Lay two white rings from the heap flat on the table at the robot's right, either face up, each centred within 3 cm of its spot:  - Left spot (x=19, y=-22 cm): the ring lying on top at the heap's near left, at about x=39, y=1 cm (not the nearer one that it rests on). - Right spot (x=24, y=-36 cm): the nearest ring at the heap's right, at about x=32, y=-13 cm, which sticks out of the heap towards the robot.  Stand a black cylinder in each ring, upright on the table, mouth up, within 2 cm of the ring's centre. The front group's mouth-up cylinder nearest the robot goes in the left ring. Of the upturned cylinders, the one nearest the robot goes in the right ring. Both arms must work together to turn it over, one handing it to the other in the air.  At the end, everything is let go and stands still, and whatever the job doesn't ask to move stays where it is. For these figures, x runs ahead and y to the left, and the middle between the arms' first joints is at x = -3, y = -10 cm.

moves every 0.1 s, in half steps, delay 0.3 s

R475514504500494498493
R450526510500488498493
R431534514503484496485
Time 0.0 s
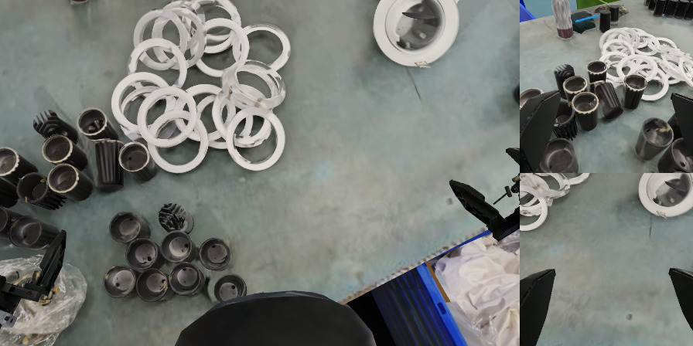C575 R570635287462560570588502547082e581630224 L432636269522528593597498477082e452648207

R427536515501484496488
R427538515501484494494
R427538515503484494487
R427538515503482494488
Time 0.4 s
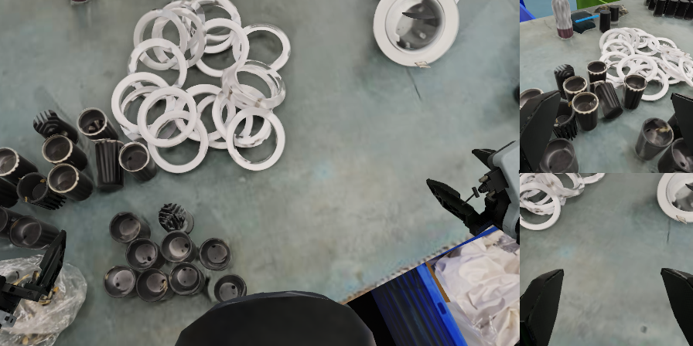C575 R559640289456560566584502554065e578634225 L432636269522528593597498477082e452648207

R427536517503482494494
R427534517503482492488
R425538515503482494488
R425538515503482494494
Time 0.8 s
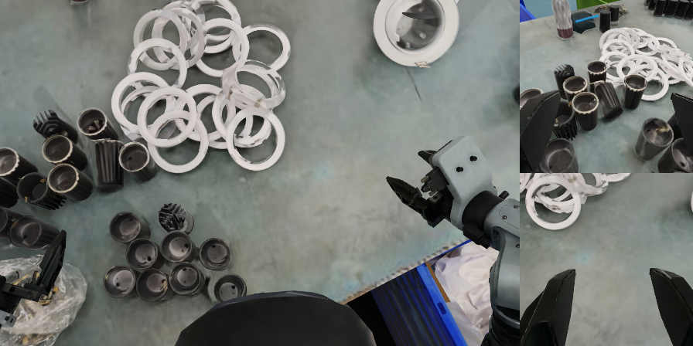C575 R546647291451561562578500562053e574638228 L432636269522528593597498477082e452648207

R425538517503482494489
R425536517505482495489
R425536515505482497494
R423536514505482497500
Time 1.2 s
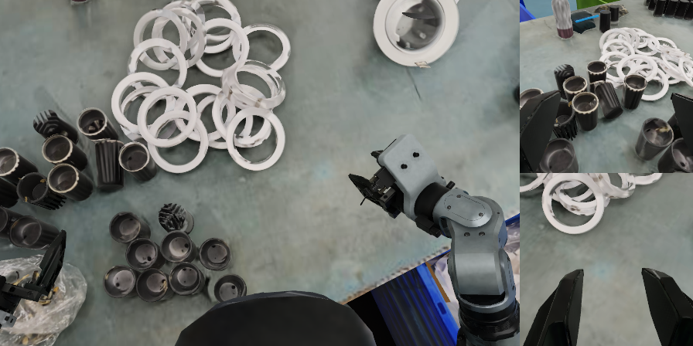C575 R534655294446563557572498570036e569641231 L432636269522528593597498477082e452648207

R423534516505482495500e475504529
R423534516505482495500e475502531
R419534514503480496500
R419534512502480498500
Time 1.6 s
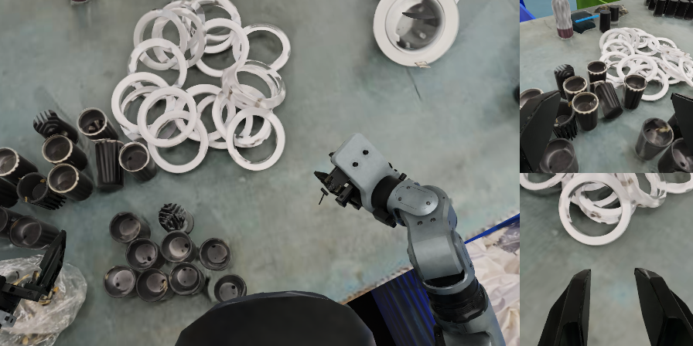C575 R521662297443564552565495576030e564643235 L432636269522528593597498477082e452648207

R425532513504482499500
R448520510504488499500
R456514509504490499500
R458508510504490499500
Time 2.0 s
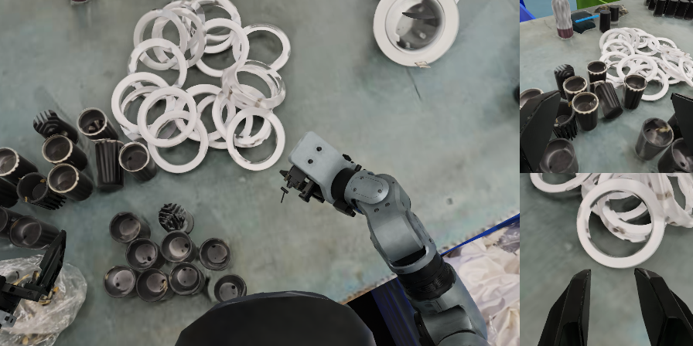C575 R509669299439565546556495583030e559643240 L432636269522528593597498477082e452648207

R456508509506490499500
R462504508506490499500
R469502507506492499500
R472498508506492501500
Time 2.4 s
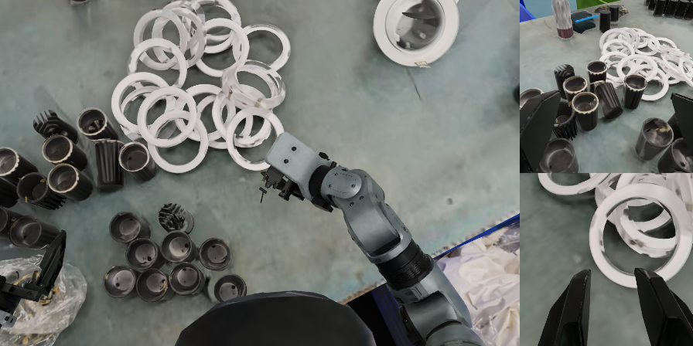C575 R503673300438566543552494585030e555643242 L432636269522528593597498477082e452648207

R475496506506494501500
R475492506506494501500
R475492506506494501500
R473492506506494501500
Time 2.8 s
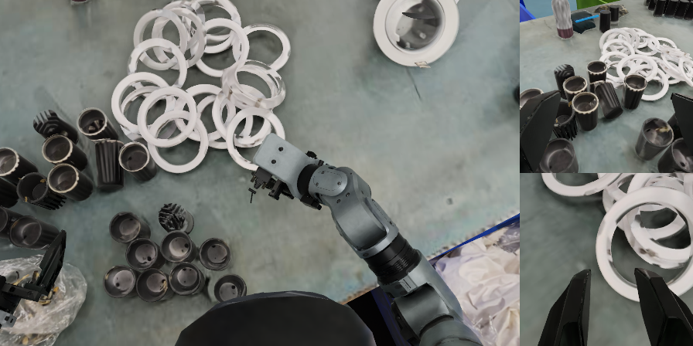C575 R500676300437566541550493587030e553643244 L432636269522528593597498477082e452648207

R477492506504494501500
R483488505504496503500
R485486504506496503500
R485484504506496503500
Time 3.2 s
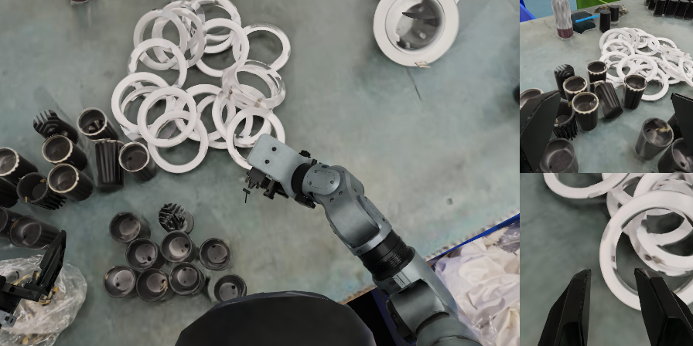C575 R497677301437567540548493587030e552643245 L432636269522528593597498477082e452648207

R486486502504496503500
R488488502
R490490502
R492492501
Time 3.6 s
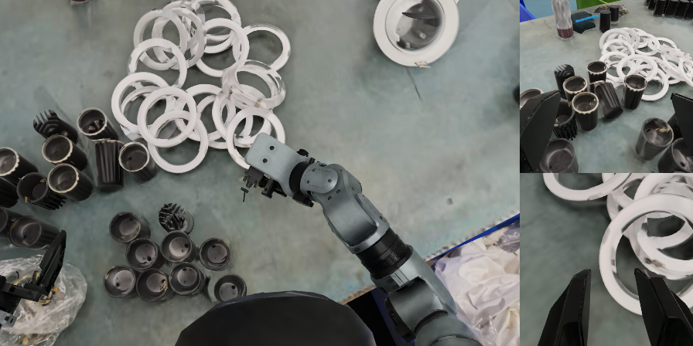C575 R497677301437566540548492588030e551643245 L432636269522528593597498477082e452648207

R496494501
R498496500
R498496500
hold
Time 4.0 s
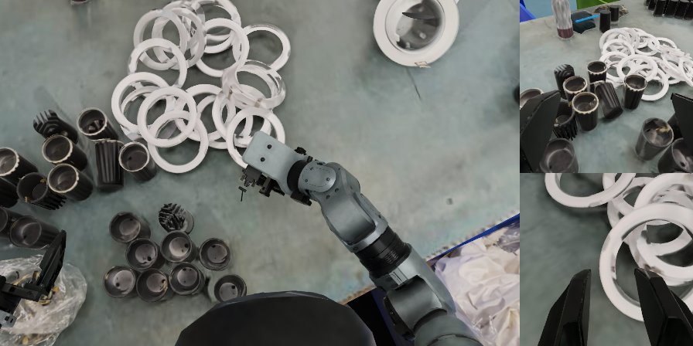C575 R496676302436565540547492588030e551643246 L432636269522528593597498477082e452648207

hold
hold
hold
R491512505
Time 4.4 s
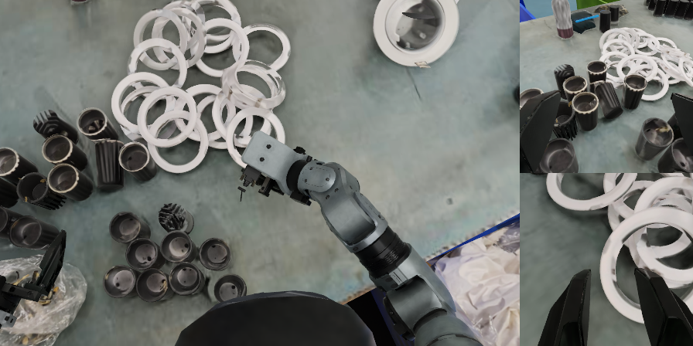C575 R496675302436565541547491588030e550642246 L432636269522528593597498477082e452648207

R482522509
R480532513502500498500
R484536514
R489538508
R493538507
R497526504
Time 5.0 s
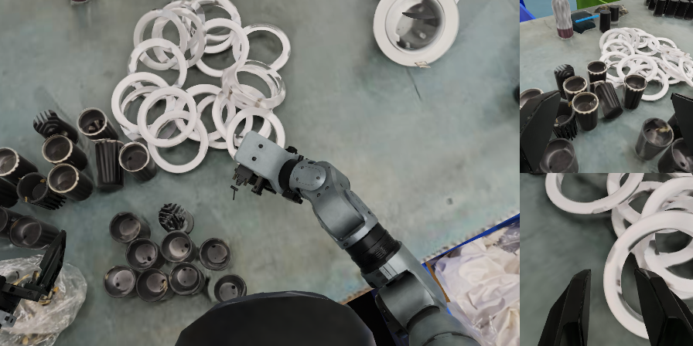C575 R492679303436565540546491588030e548642247 L432636269522528593597498477082e452648207

R500512502
R500504502502500500470
R500502502502500500470
R500502500500500500484
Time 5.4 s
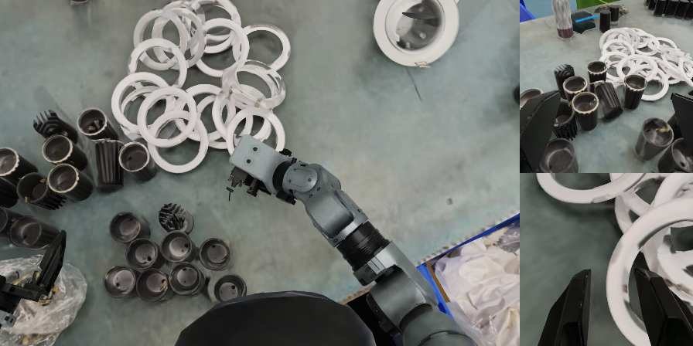C575 R491684304436565541546491588030e545642247 L432636269522528593597498477082e452648207

R502504498498502500486
R502504498498500500486
R502504498498500500486
R505482495
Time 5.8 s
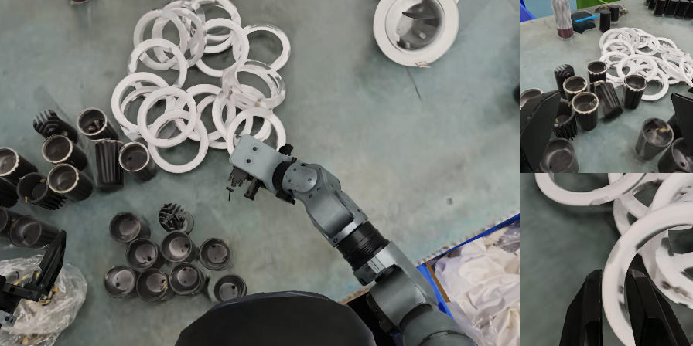C575 R491684304436564541546490588015e545642247 L432636269522528593597498477082e452648207

R507462491
R509430483
R509408483
R506432487
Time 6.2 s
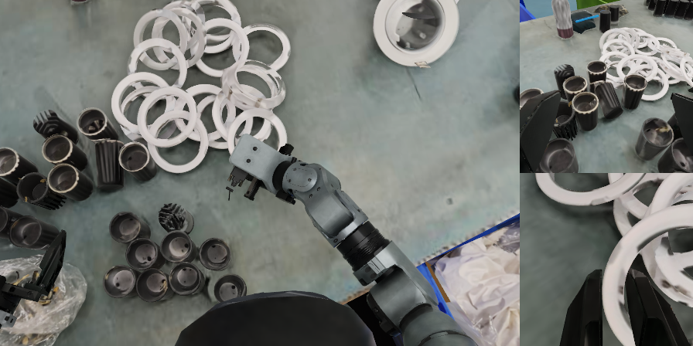C575 R492682303436566540547491588014e546642247 L432636269522528593597498477082e452648207

R503466494
R502488502
R503492505
R501492506
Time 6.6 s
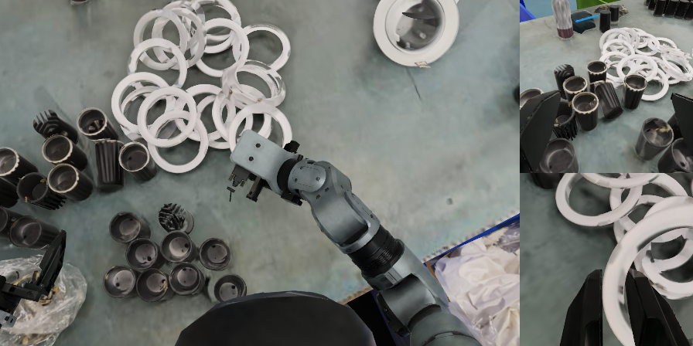C575 R492671300436566540546491588014e549642247 L432636269522528593597498477082e452648207

R501492504
R501494504
R500494502
hold
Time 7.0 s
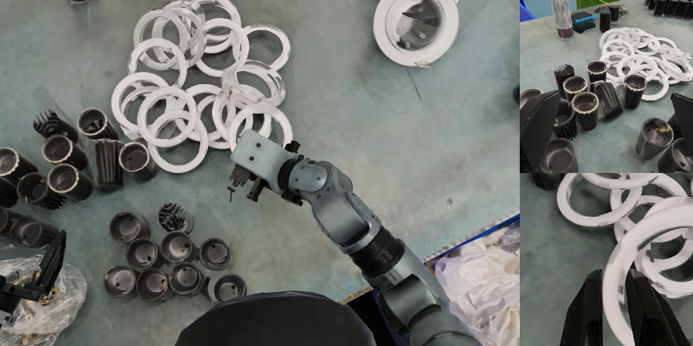C575 R493671301436566540547491588014e549642247 L432636269522528593597498477082e452648207

hold
hold
hold
R529504494497500493490 L506504501501510506500
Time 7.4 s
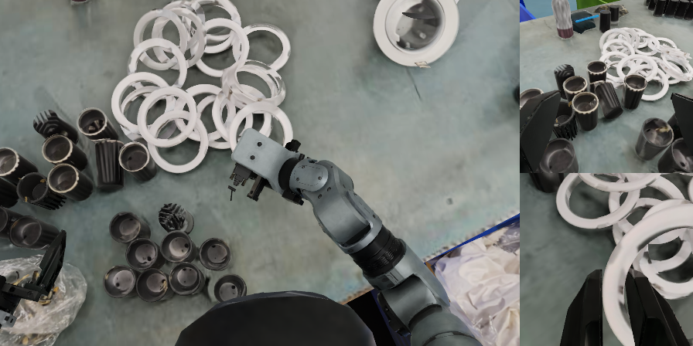C575 R493670301436565541547491588014e550642247 L432636269522528593597498477082e452648207

R559508487494500489490 L510506502500518510500
R551508488493502491490 L510506502501516508500
R549506483491500491490 L512506504500518510500e486486475
R561508483490500488490 L516508504500522512500e482484471
R580510480488502486490 L519508505502528512500
R555508484491502491490 L515502506505520507500
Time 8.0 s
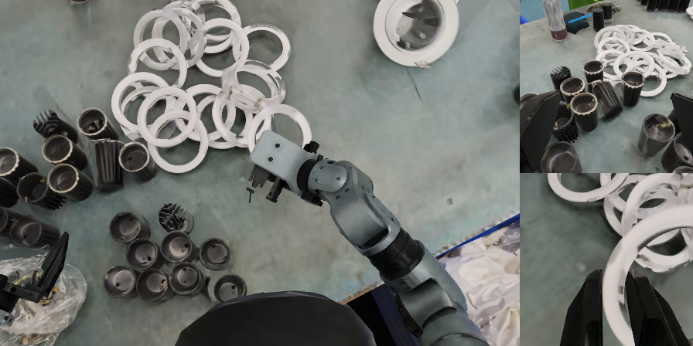C575 R501671299439569539546490588014e556641246 L433637269528530591595504469082e451647206

R555504484491502491490 L514504502503518509495
R565506484490502488490 L514506502500522512495e479480480
R584508483488502486490 L516508502500526514500e473474478
R557506487491502491490 L514504504503520509500
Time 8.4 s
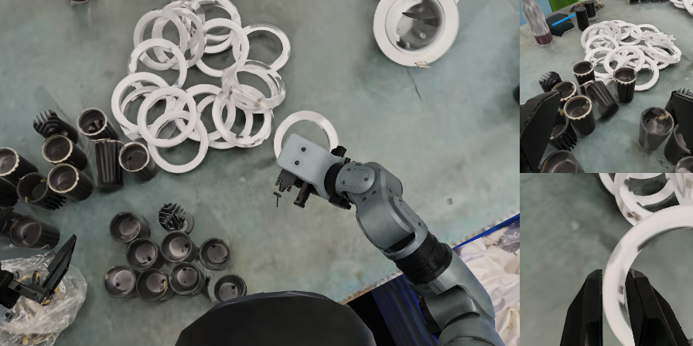C575 R512672296444575535545492589014e563639244 L435639270537531587590510458080e448645203

R557506487491502491490 L514502504505518507500
R567506484490502488490 L512504504502520510500
R586508483490502486490 L514506502502526514500e475476494
R558504489493502491490 L508506501500518510500e476474486
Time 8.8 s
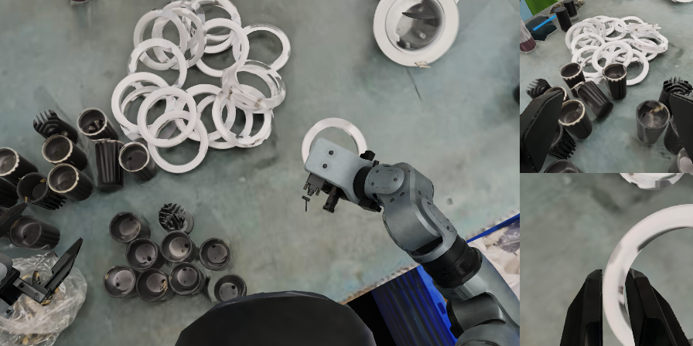C575 R523673293450581530544494590014e569636242 L437640270546535582583516447078e444641201

R558504489493502491490 L512504502503518509495
R569508488492502489490 L514502504505520509495
R587510485490504484490 L514506504504524513500
R564508490491504491490 L508506501500518510500e478476497
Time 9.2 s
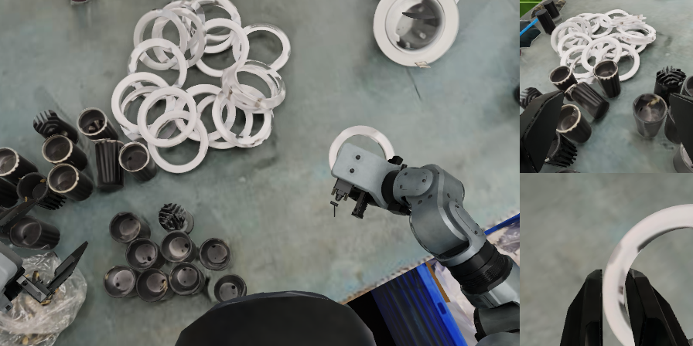C575 R535673291456586526543495590014e575632240 L439642270553539575574522436076e441638201

R564512490491504491490 L508508501500518512500e476470496
R573520489492504487490 L514504502502524512500
R581522488490504484490 L513502506504524511500
R560530493494504489490 L514506504504530515500
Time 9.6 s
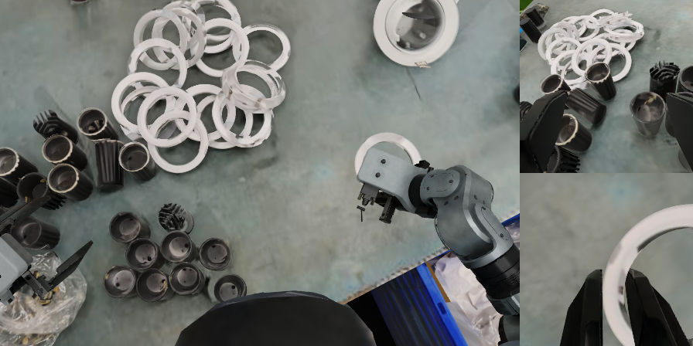C575 R546675288462590521542496590014e580628237 L441644270559544567563527427073e439636202

R541538496495504491490 L516512502501534520500e474470522
R527544498497504493490 L516516502500538524494e472464524
R519548497497504493490 L520514501503540521494
R516532499499504496517 L521514505503538517495
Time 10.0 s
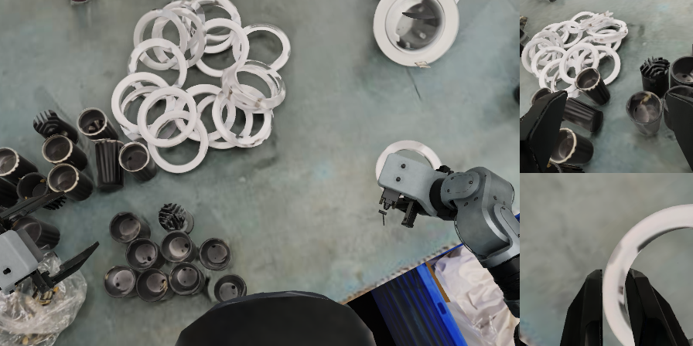C575 R555679286467593517542498591014e581627235 L444645271566549556545534417073e435633205

R516516499501504496517 L518514503503538521500
R514480500501504496512 L516518500500538524500e484472536
R514456498 L516518500500538524500e484468536
R514432502495508507512 L516514502501538522495
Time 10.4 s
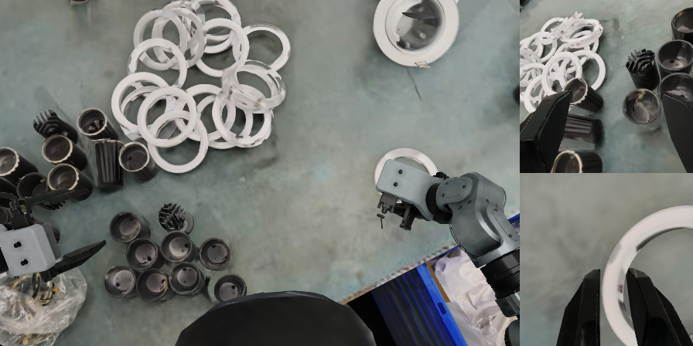C575 R556685286468593517542498591028e580628235 L448647272572557540519539410066e432629212

R514422504493510519512 L519512505503536519495
R514440504493510519506 L508512501500524514500
R513442510492512523513 L508514499500526516500
R515438510489514529513 L510512502501530518500
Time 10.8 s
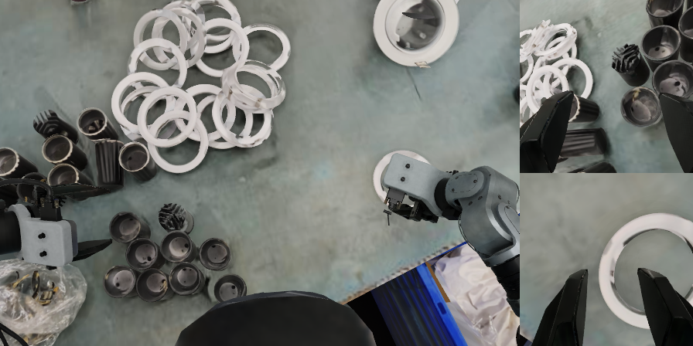C575 R557675286465592516544501590040e582625236 L452650273571567523491541409062e430625219

R520436517489516533519 L516512504503538523500
R521440520489516535513 L516514502501538522500
R518464515492512523506 L516516502499538522500
R517484507496510510500 L514518500499538522500
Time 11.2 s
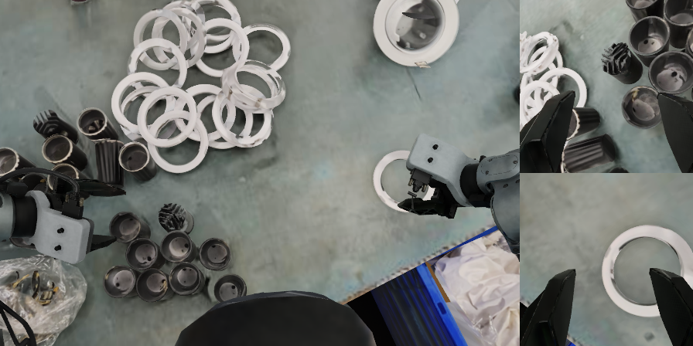C575 R557664288450586513547514587059e584621237 L454652274565575510469539413061e430622225

R514496502498506502500e509478497 L514518500499538522500
R512496502e510474498 L512518500501538522500
R510502500 L514518502500538524500
R506504501 L514518504500538524500
